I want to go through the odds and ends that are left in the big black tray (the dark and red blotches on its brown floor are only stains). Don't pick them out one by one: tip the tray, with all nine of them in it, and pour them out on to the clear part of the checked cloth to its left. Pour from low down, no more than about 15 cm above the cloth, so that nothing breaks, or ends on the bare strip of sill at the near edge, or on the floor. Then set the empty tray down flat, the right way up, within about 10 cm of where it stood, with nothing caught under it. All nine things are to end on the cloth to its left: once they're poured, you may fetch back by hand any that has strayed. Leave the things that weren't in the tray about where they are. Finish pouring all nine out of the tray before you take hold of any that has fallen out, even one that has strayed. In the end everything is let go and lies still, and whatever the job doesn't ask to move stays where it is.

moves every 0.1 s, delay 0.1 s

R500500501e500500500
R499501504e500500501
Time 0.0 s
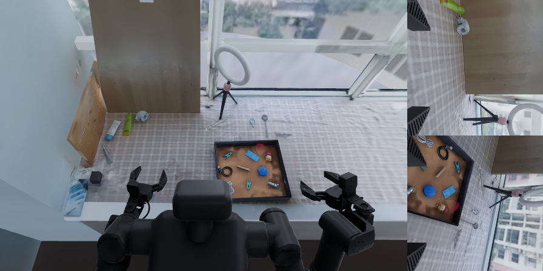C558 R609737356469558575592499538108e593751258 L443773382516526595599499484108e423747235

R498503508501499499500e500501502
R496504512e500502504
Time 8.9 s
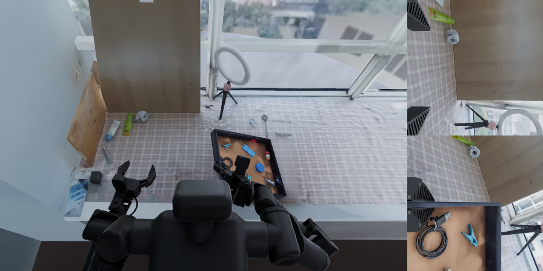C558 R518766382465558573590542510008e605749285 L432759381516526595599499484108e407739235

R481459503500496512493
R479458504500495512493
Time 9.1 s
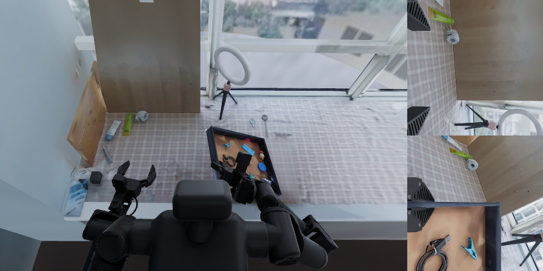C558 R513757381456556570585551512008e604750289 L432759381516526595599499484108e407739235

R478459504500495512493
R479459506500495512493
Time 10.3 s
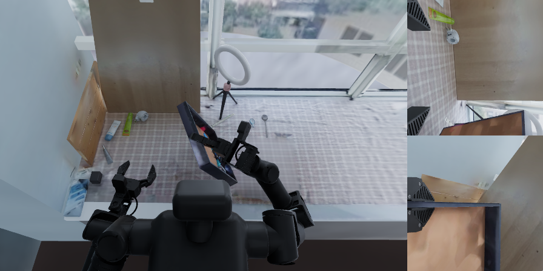C558 R489719390420530553543589515009e590753314 L432759381516526595599499484108e407739235

R489479519495498516492
R492483517496499514492
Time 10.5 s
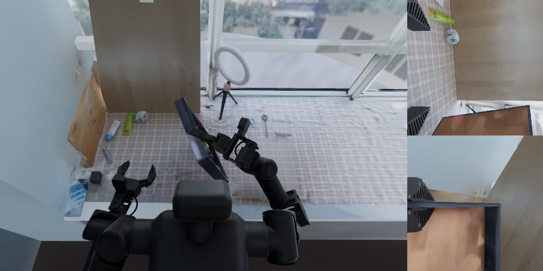C558 R487715395416521550530595510009e586755315 L432759381516526595599499484108e407739235

R494487514496499513492
R495490513496499512492
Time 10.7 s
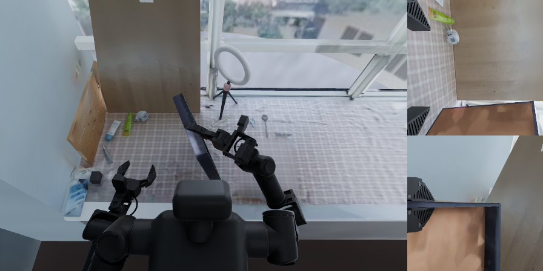C558 R485713398415515550522597507009e583755316 L432759381516526595599499484108e407739235

R495492513496499512493
R495494513496499513493
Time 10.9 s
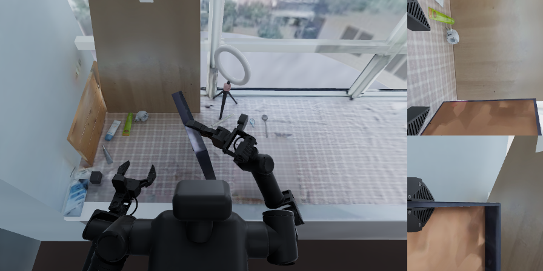C558 R484712401413510549515599505008e581756316 L432759381516526595599499484108e407739235

R495495512496499512493
R496496512495499512493
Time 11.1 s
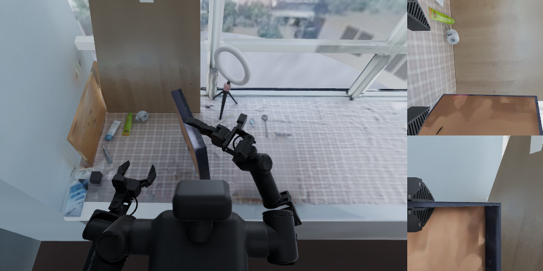C558 R483712404413505549507600502008e579757316 L432759381516526595599499484108e407739235

R496494512496499513493e499500501
R496493508497499510493e503498502
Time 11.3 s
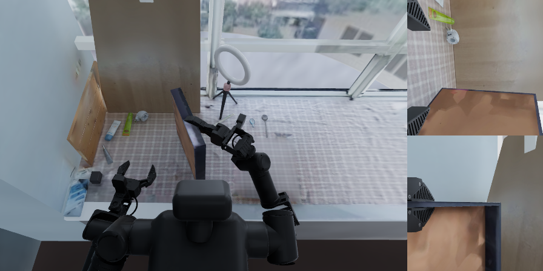C558 R483711407413500549499600498008e578758315 L432759381516526595599499484108e407739235

R496496508497499509493
R496494511497499512493
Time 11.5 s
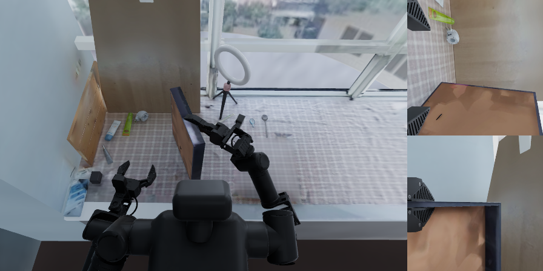C558 R482712409413496549493600496008e578758316 L432759381516526595599499484108e407739235

R497494507497499509493
R498497507497499509493e503498502
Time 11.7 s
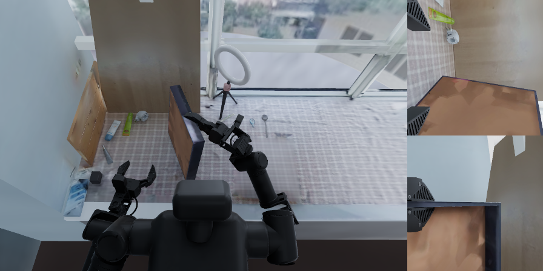C558 R482712411413492549487599493008e577758316 L432759381516526595599499484108e407739235

R498498510497499512493e504498502
R498498508498499508493
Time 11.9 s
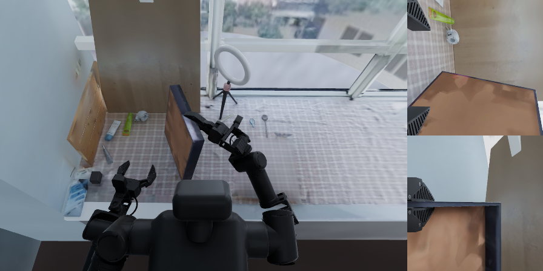C558 R482712413414487549480598491008e577758316 L432759381516526595599499484108e407739235

R500499507497499508493
R502496509497499512493
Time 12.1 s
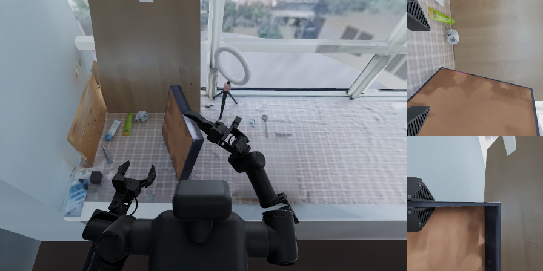C558 R481714415414485549477597489008e577758316 L432759381516526595599499484108e407739235

R502496508497500510493e502498502
R503500508497500509493e506497502
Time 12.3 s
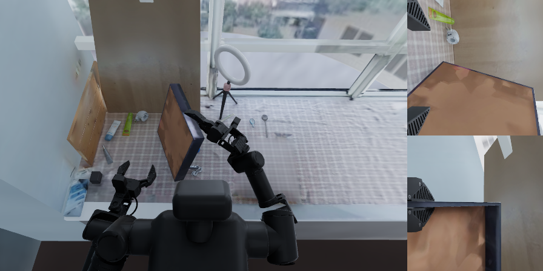C558 R482714417416480550470594486008e576758316 L432759381516526595599499484108e407739235

R503501508497499510493
R504500508497499509493
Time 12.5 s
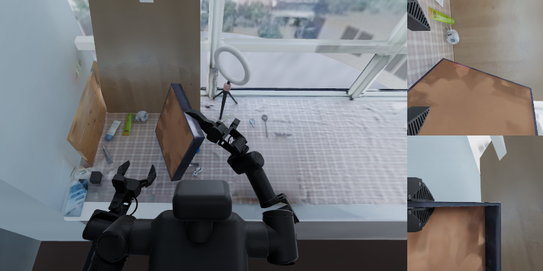C558 R483716419417477551465592484008e577758316 L432759381516526595599499484108e407739235

R505499508498500509493
R506499508498500511493
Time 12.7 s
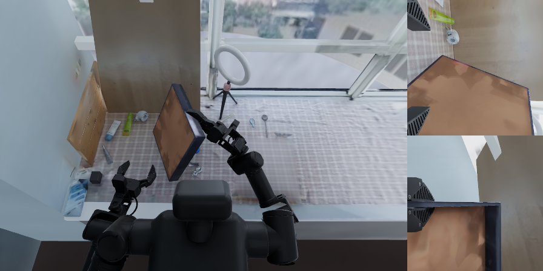C558 R483717421418474551461590482008e577758316 L432759381516526595599499484108e407739235

R507501509497500511493e503497504
R508502508497499510493e506496504
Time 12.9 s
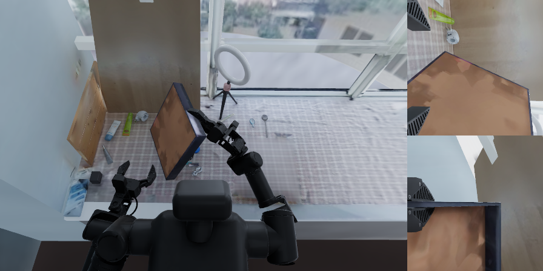C558 R484718423420470552454587481008e576758316 L432759381516526595599499484108e407739235

R509502507498499508493
R510500507498500509493
